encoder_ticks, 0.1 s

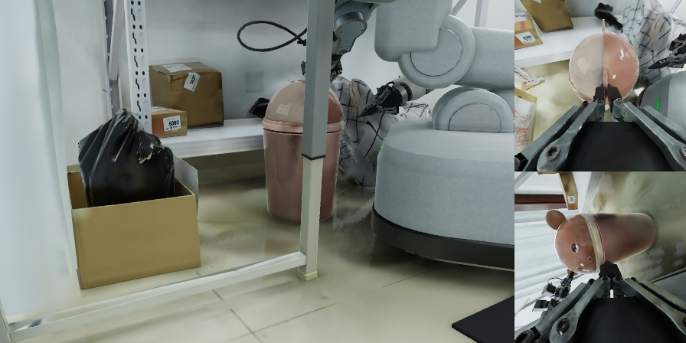R joints -86 15 -51 116 131 34 -49, 110 -153 275, 71 57 -41, -38 -19 -91, 0. L joints 107 -24 -19 -138 -28 18 12, 210 45 350, 34 -74 -58, -88 -47 8, 6. Camera -10 1095 415, 32 -92 -24, -94 -33 0
1068,2216,1472,3363,3541,2429,1485,0,3268,1771,1828,473,1724,2249,2189,6

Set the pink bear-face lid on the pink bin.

1068,2216,1472,3363,3541,2429,1485,0,3258,1764,1841,481,1733,2244,2192,0
